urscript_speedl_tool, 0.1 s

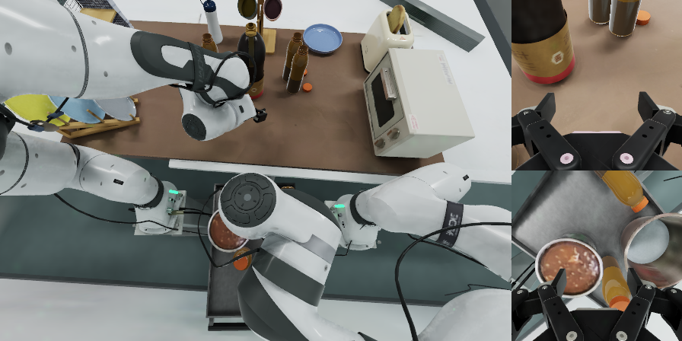R -3 564 22, 2 100 -4, 70 -4 -72, 77. L -4 602 468, 43 61 67, 84 0 -54, 88. Camera 702, 0 95 32, 100 0 0

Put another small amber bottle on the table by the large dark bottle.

speedl(in_tool([-0.183, 0.151, 0.048, 0.01, 0.01, 0.29]), a=5) # right
rq_move(33) # right
speedl(in_tool([0.000, 0.000, 0.000, 0.00, 0.00, 0.00]), a=5) # left
rq_move(0) # left
